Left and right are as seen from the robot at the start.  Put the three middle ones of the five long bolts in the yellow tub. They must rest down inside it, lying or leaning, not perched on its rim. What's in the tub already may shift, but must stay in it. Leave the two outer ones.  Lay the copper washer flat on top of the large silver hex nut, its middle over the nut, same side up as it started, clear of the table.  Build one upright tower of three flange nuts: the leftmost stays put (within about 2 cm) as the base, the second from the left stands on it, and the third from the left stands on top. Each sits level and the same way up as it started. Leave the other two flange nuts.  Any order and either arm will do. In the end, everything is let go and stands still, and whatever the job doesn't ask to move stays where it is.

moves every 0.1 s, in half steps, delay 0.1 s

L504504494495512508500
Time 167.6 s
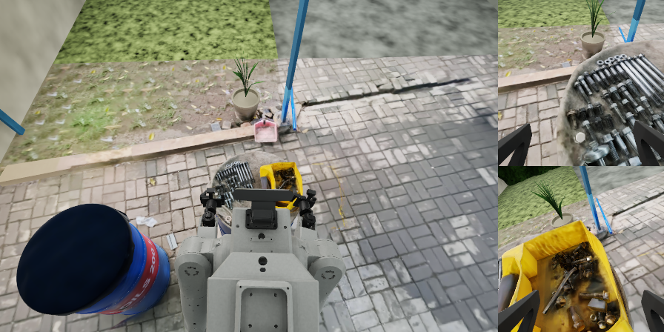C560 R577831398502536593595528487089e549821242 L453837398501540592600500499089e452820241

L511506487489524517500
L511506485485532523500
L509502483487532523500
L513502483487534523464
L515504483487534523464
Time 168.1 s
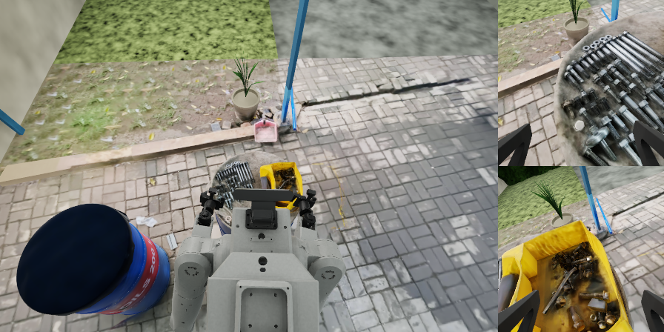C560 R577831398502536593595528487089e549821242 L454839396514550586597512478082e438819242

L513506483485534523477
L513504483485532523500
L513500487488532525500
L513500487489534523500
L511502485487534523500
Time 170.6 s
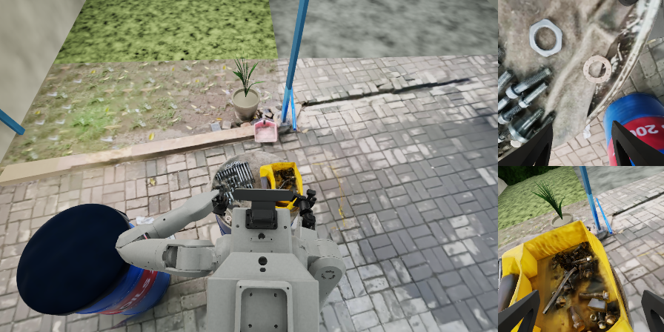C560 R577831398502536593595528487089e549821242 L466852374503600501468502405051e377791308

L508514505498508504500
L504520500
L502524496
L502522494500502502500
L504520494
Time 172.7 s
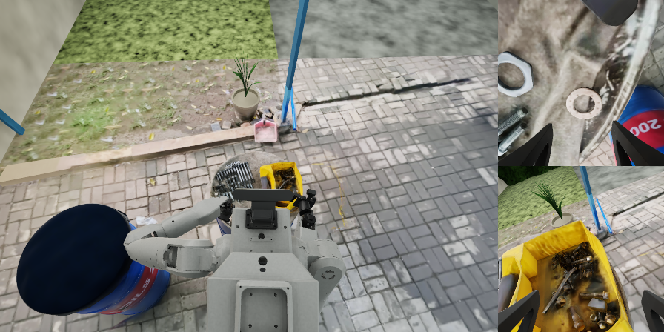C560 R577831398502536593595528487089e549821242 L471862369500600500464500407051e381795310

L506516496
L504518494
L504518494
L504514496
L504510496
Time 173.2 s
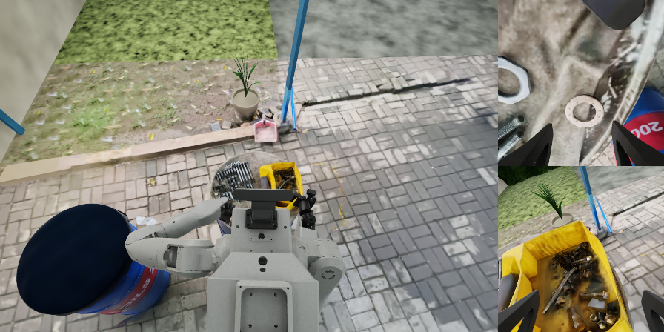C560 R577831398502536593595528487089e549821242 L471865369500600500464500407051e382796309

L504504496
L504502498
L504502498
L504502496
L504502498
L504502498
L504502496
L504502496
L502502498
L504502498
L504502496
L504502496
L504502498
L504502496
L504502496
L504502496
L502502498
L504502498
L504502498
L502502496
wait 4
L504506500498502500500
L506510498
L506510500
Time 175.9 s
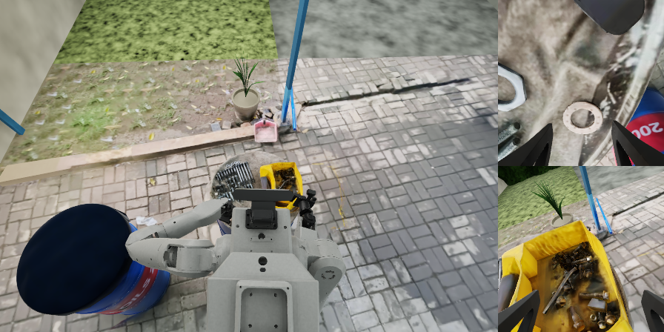C560 R577831398502536593595528487089e549821242 L472867368500600500464500407051e383797309

L506508500
L502508502
L502508500
L500508502
L500500500
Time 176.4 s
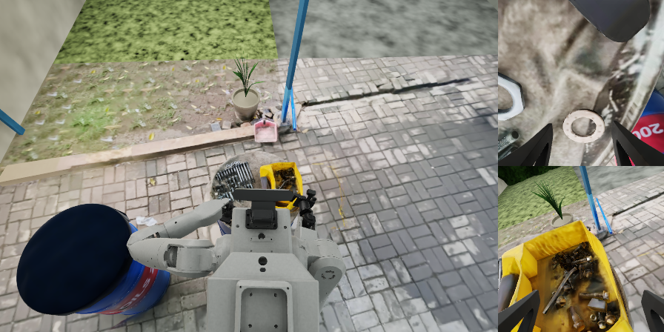C560 R577831398502536593595528487089e549821242 L472868368500600499463499407052e384798309

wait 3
L500502502500500500494
L502504504500500500494
L500506506
L502506506
L502504506
L500504504
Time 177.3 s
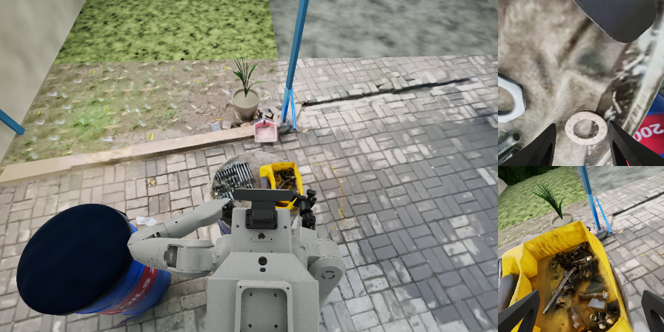C560 R577831398502536593595528487089e549821242 L473869368500600499463499407046e384798310

L500500502502500500485
L500500502500500500485
L500500502500500500492
hold
hold
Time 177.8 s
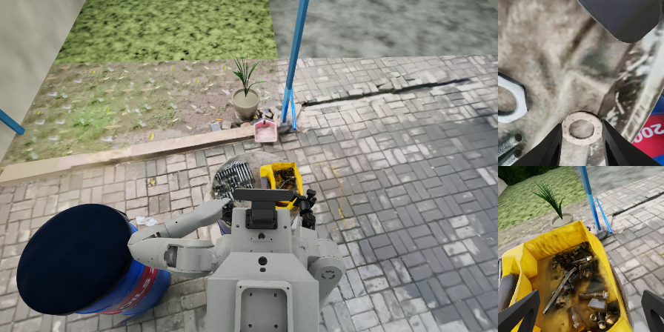C560 R577831398502536593595528487089e549821242 L473869369500600500464500407035e384798310

hold
L500500500500498500506
L500502500
L500504500
L500504500
L500500500
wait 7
L500496500
L500490500
L500482500
L500474500
L500478500
L498488504
L496494506
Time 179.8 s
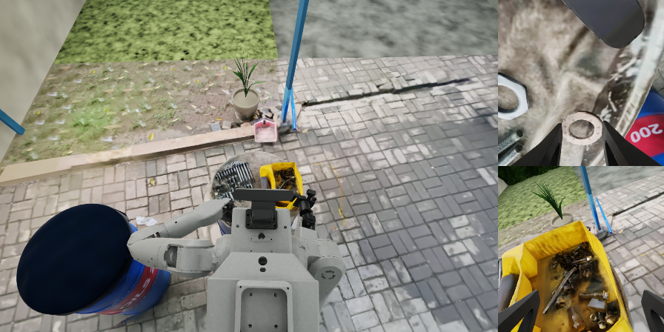C560 R577831398502536593595528487089e549821242 L473867368500600499464499407035e384798310

L498496504
L498496504
L498494504
L498496502
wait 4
L515494513
L530488526
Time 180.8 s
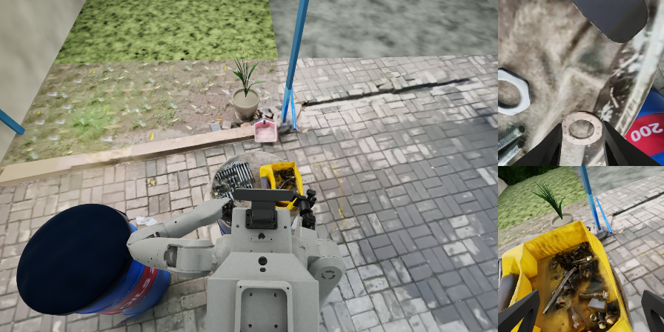C560 R577831398502536593595528487089e549821242 L473866368500600499464499407035e384798311

L545490539
L549496539
L538500528
L529502522
L523504519
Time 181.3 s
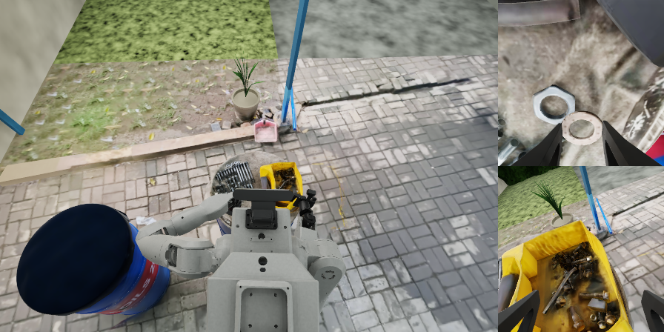C560 R577831398502536593595528487089e549821242 L481864376501600500464500407035e391802317

L519506517
L515506513
L517504511
L510504505
L506508504
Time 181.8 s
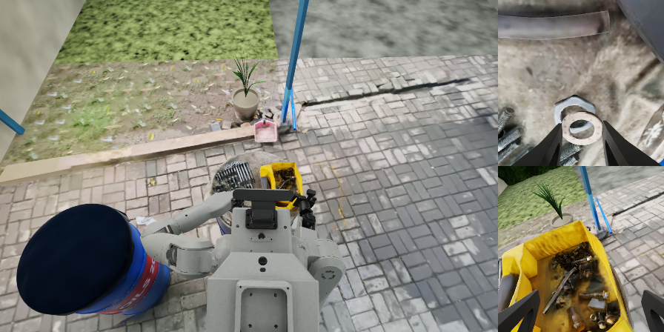C560 R577831398502536593595528487089e549821242 L485865379500600500464500407035e395804320

L504514502
L504518502
L506514502e503498510
L504508500500502500500e501496510
hold
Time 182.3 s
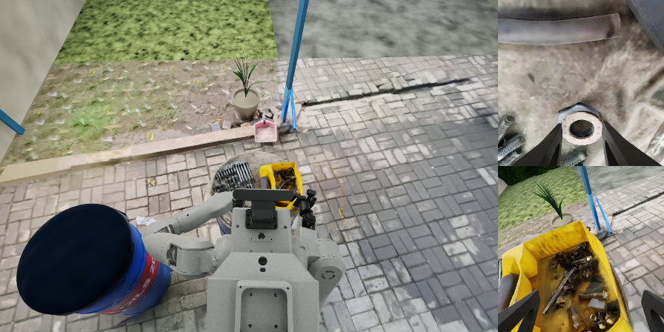C560 R577831398502536593595528487089e549821242 L486867379500600500463500407035e396805321

L500500504500502500514
L500502502500500500512
L500502502500500500508
hold
hold
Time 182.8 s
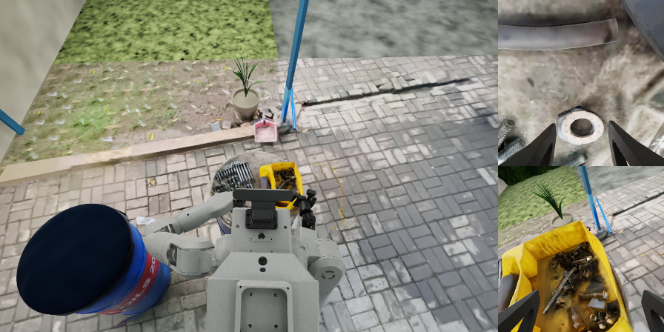C560 R577831398502536593595528487089e549821242 L486868379500600500463500407046e396804323

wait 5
L500476502
L500450504
L506428536
L510420569
L512438587504506500500
L517458583504514500500e519472573
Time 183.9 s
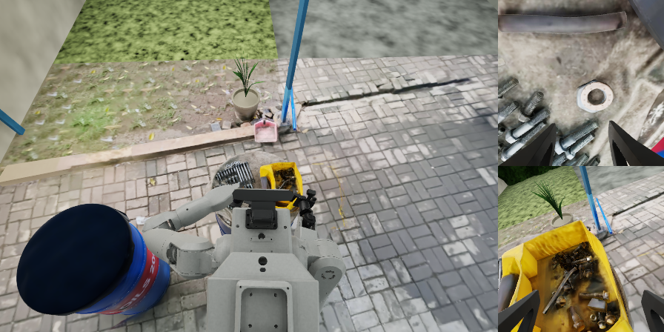C560 R577831398502536593595528487089e549821242 L486855387500600499462499407046e396801329

L515474571500516500500e516468569
L513484573500524500472
L512484587504528500472
L512488569504522500484
L516492561500524500500e520470555
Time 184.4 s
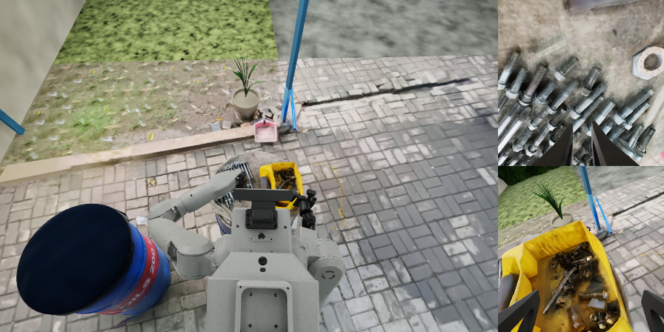C560 R577831398502536593595528487089e549821242 L489850407500600501445500416016e402795344

L516496565500528500500e522464561
L510496563500526502500e520466555
L511482579504524500500
L513484577502528500500
L514496559500522500500
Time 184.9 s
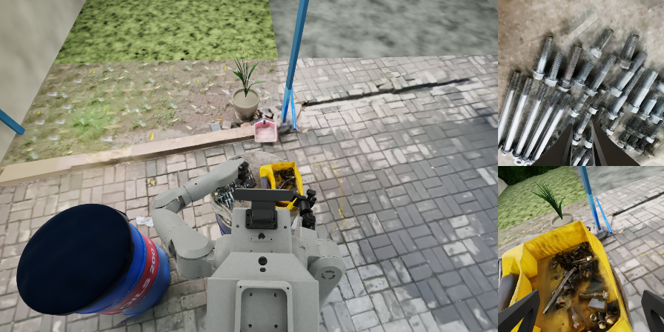C560 R577831398502536593595528487089e549821242 L491849420500600500429500430017e406790354

L518498557500522500500
L516498561500528500500e531470546
L514500555500524500500e527468542
L512484567502524500500
L513484577504528500500
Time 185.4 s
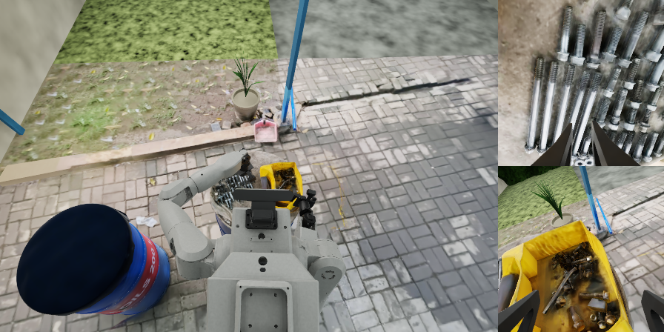C560 R577831398502536593595528487089e549821242 L494850434499600499415499447017e414785363

L514492563502522500500
L517500549500516500500
L513504547500516500500
L510506531500510502500
L507514520
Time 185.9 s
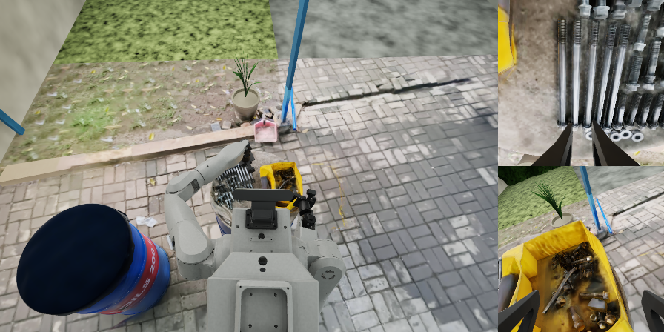C560 R577831398502536593595528487089e549821242 L496849448500600499408500461017e422781370

L507522516e517496509
L503522512e512496507
L500518504
L502514502
L502518500
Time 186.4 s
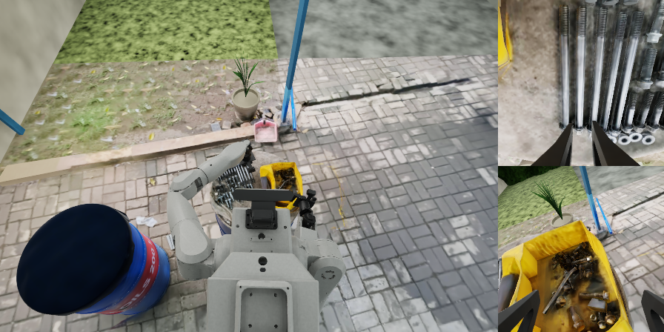C560 R577831398502536593595528487089e549821242 L497853451500600500408500462017e426781372

L502518500
L502518498
L502520496
L502520496
L502514496
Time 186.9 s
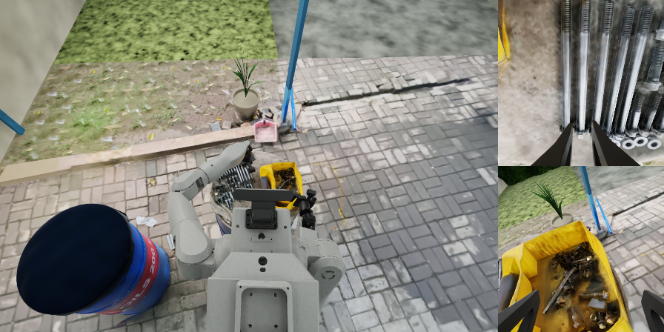C560 R577831398502536593595528487089e549821242 L497856451500600500408500462017e427781372

L502508496
L500504498
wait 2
L502504498
hold
L502502496
hold
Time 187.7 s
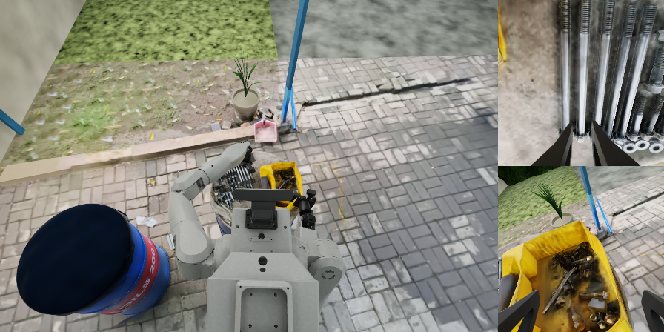C560 R577831398502536593595528487089e549821242 L497857451500600500408500462017e427782372

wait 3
L500508496500502500500
L501516490
L501520490
L501520492
L502516498
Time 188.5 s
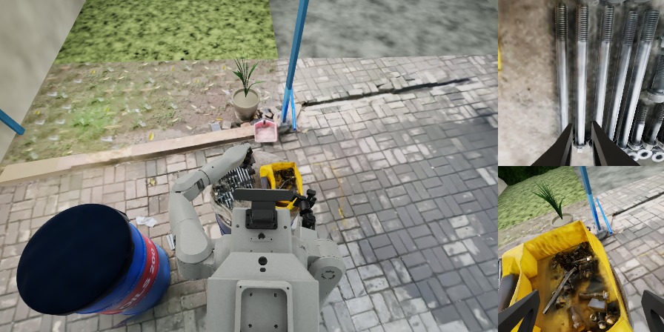C560 R577831398502536593595528487089e549821242 L498861449500600500407500463017e427783371

L500514502
L500514502
L502516500
L502512500
L502506500
